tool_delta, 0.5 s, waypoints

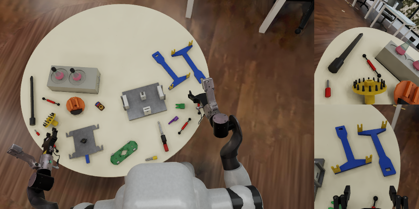R 177 1037 427, -20 56 80, 97 -2 25, 71. L -530 1123 250, -17 42 89, 74 -54 40, 42. Camera 1176, -2 94 33, 100 2 0

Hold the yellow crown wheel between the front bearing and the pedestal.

L501502563500500501493
